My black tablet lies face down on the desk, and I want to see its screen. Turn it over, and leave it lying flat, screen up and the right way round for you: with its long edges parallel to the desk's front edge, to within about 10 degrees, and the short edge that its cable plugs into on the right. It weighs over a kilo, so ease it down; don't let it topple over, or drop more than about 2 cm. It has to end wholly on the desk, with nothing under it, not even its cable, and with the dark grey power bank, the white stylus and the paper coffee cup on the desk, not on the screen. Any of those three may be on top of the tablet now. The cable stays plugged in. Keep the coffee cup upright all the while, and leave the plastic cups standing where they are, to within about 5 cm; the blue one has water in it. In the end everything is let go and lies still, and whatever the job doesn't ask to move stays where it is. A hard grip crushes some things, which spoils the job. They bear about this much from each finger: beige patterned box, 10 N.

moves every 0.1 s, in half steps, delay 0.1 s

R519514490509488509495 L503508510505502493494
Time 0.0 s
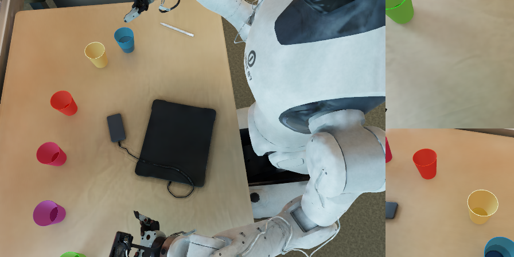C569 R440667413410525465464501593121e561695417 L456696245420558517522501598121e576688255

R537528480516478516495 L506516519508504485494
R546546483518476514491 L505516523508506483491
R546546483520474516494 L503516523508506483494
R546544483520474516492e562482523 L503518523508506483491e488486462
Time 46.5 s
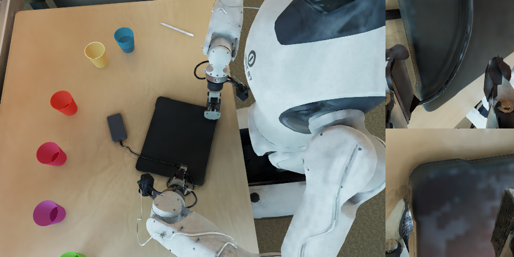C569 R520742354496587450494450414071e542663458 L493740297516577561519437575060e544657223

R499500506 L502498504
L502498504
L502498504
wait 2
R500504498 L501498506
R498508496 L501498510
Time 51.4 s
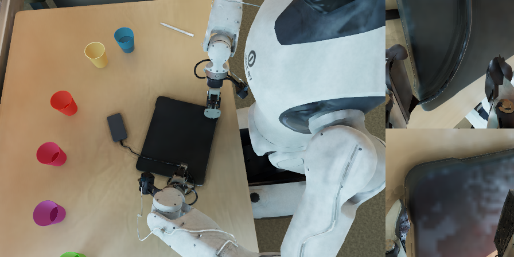C569 R520741354495580440494440421077e542657461 L493740298515580559518439577062e544657223

R485454474457498509500 L523494531506506497500
R485454476455500509490 L523494531508506497500
R484454478455500509490 L525494531508506497500
R500500500500500500504 L500500500500500500500
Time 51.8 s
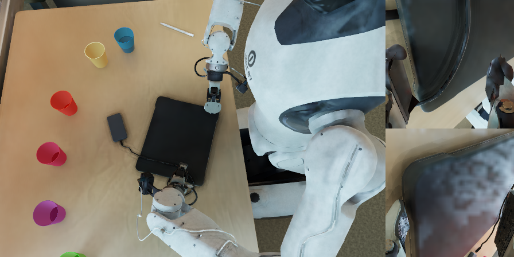C569 R520739356494564423495423436076e545652464 L493740298515580558519440578063e544657223

R500500500500500500500 L500500500
R497496488492500501500 L502500502
R497502492 L504500500
R497500492 L502500498
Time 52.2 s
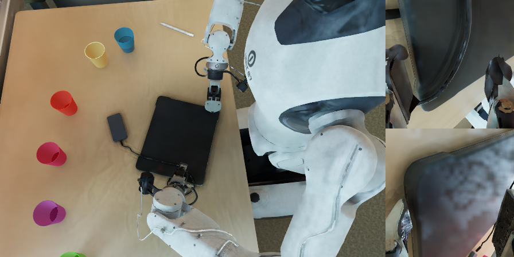C569 R520739356495562422495422438073e546651465 L493740298515580558518440578061e544657223

R498508482
R498508482e495518491
R497514477e493524489
R498506482
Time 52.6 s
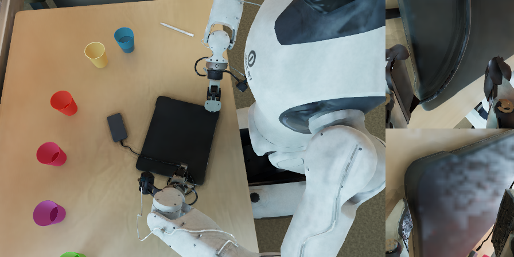C569 R520739357494562422495421438072e546651465 L493740298515580559519440577060e544657223

R497510477e493524489
R498504482
R500500480e495514493
R500498484
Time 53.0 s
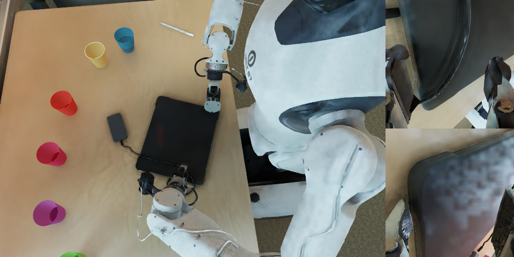C569 R520740357494562422495422438072e545652464 L493740297515580559519439577060e544657222

R501502476e495518491
R500500484
R500498486 L504500502
R500500482e495512493
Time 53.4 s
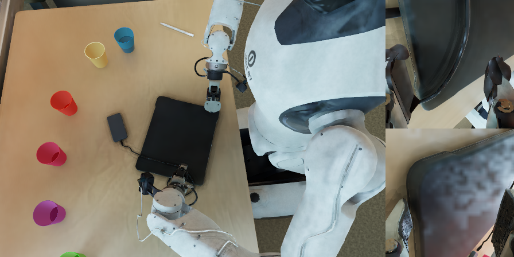C569 R520740356494562422495422438072e546652464 L493740297515580559519440577060e544657222

R500498484 L504500502
R501504478e495518491
R500502480e495516493
R500502482
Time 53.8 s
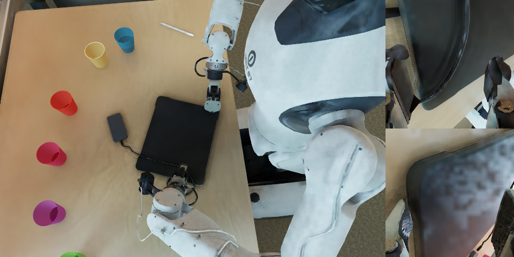C569 R520740357494562422495421438072e546652465 L493740297515580559519440577060e544657222

R501508476e493522489
R500502482
R501504478e493518491
R501506478e493518491
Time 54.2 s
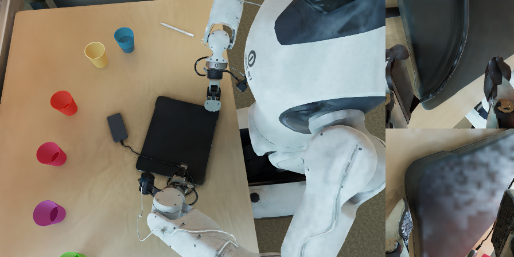C569 R520740357494562422495421438072e546651465 L493740297515580559519440577060e544657222

R502504482
R501510474e493524489
R502504480
R502498482e497512494
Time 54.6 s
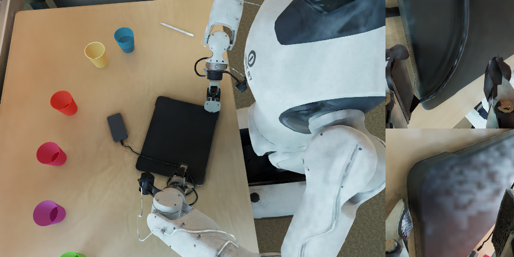C569 R520740356494562422495422438072e546652464 L493740297515580559519440577060e544657222

R502500482
R501504476e493520491
R501502478e495516491
R500504482
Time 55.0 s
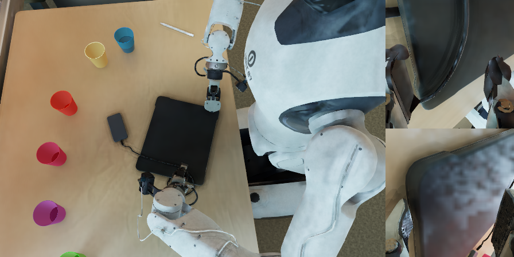C569 R520740357494562422495421438072e546651465 L493740297515580559519440577060e544657222

R501504478e495518491
R502500482
R502498480e497512494
R502500480e495514493
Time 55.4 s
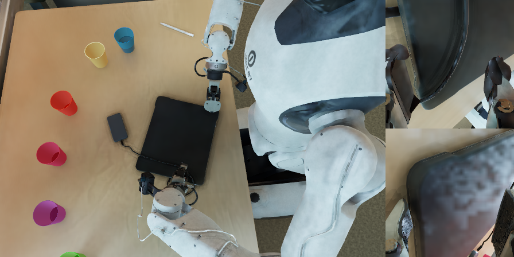C569 R520740357494562422495422438072e546652465 L493740297515580559519440577060e544657222

R500500482
R501508474e493524489
R501506478e493520489
R501508478e493520489
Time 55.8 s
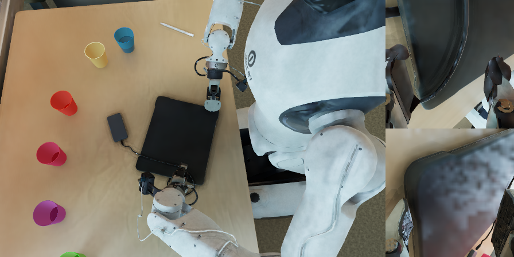C569 R520739357494561421495421439071e546651465 L493740297515580559519440577060e544657222

R501516470e490532485
R502506480e495518491
R504512468e491530487
R502504480
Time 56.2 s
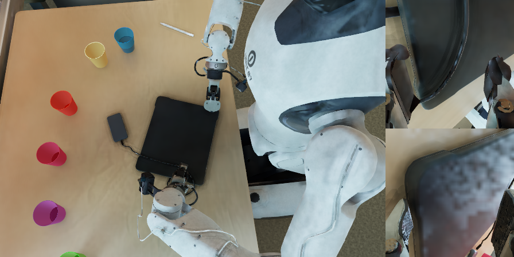C569 R520740356494562422495422438072e546651465 L493740297515580558519440578060e544657222

R502498482e497512494
R502498482
R503504476e495520491
R502500482
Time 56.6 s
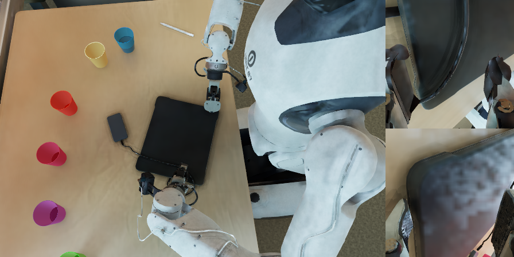C569 R520740357494562422495422438072e545652464 L493740297515580558519440577060e544657222

R503506474e493522489
R502504482
R502498482e497512494
R502498482
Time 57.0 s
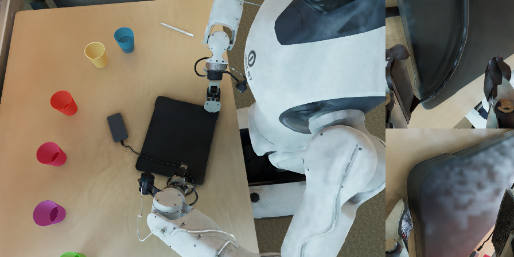C569 R520740357494562422495422438072e545652464 L493740297515580559519440577060e544657222

R501504476e495520491
R501502478e495516491
R501504478e495518491
R502504482
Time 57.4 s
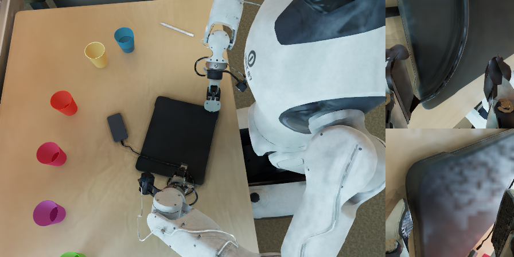C569 R520740356494562422495422438072e546651465 L493740297515580558519440578060e544657222

R502498482e497512494
R502500482
R503504478e495518491
R500500482
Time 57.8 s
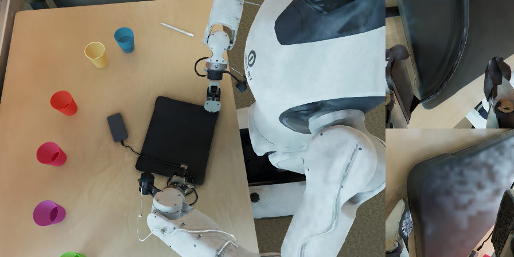C569 R520740357494562422495422438072e546652465 L493740297515580558519440577060e544657222

R502500480e495514493
R501502478e495516491
R500502482
R501508474e493524489
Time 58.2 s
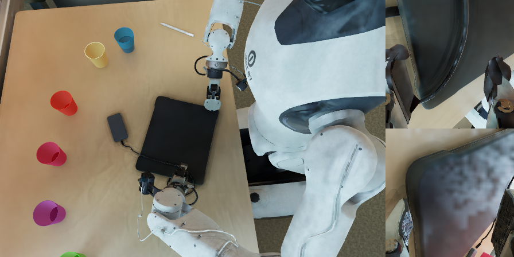C569 R520739357494562422495421438072e546651465 L493740297515580558519440577060e544657222

R502502482
R501508476e493522489
R501512476e493524489
R500504480
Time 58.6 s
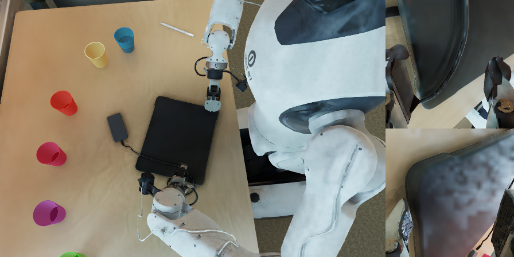C569 R520740357494562422495421438072e546651465 L493740297515580559519440577060e544657222

R501500478e495516491
R502498482
R502498482e497512494
R500500480e497514494
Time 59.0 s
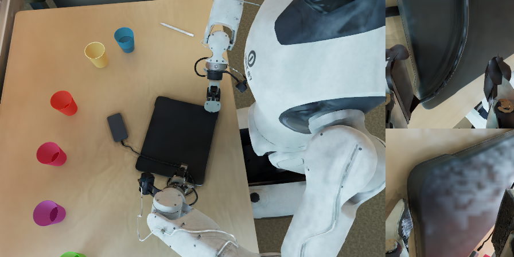C569 R520740357494562422495422438072e545652464 L493740297515580558519440578060e544657222

R501502478e495516491
R502502482
R502498484e496510496 L502500504
R500498480e497512494
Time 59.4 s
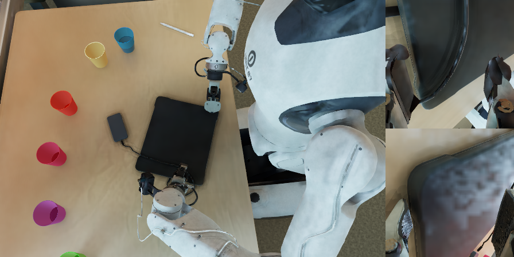C569 R520740356494562422495422438072e545652464 L493740297515580558519440578060e544657222

R500500484
R500500482e497512494
R500500480e495514493
R500502482
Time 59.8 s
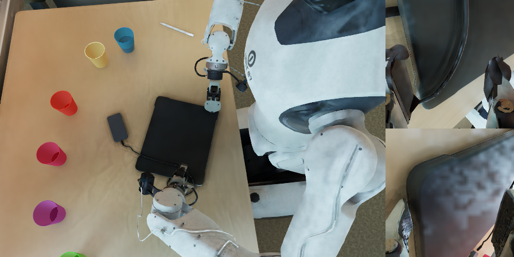C569 R520740356494562422495422438072e546652464 L493740297515580558519440578060e544657222

R500500482e497514494
R500498484
R500500482e497514494
R500500484
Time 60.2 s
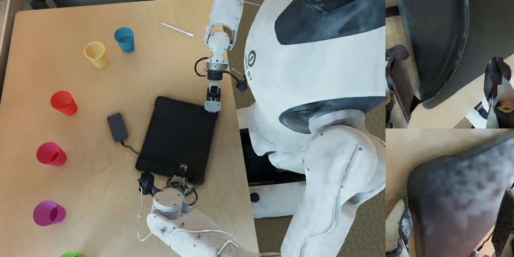C569 R520740357494562422495422438072e546652464 L493740297515580558519440577060e544657222

R501498476e495516491
R500498482
R501500478e495516491
R501504478e495518491
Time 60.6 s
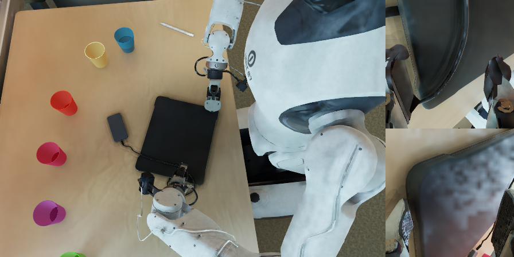C569 R520739357494562421495421439071e546651465 L493740297515580559519440577060e544657222

R499506478e493520491
R500504482
R499498488 L504500504
R500500482e497512494
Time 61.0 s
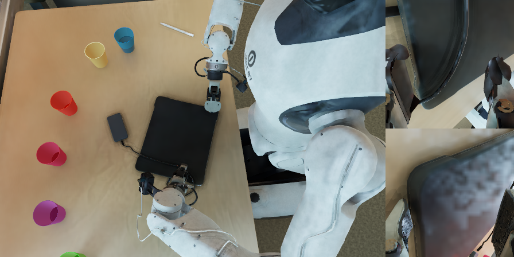C569 R520740356494562422495422438072e546652464 L493740297515580558519440578060e544657222

R500498484
R500504480e495516491
R500500482
R499506476e493522489
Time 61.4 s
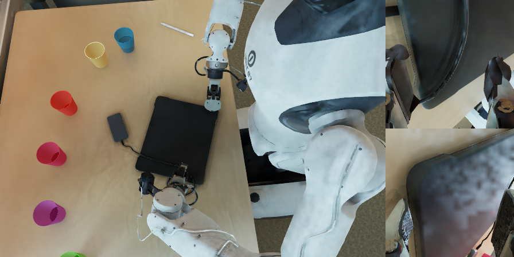C569 R520740357494562422495422438072e546651465 L493740297515580558519440577060e544657222

R498502482
R499500476e495518491
R501498478e495514493
R500500482
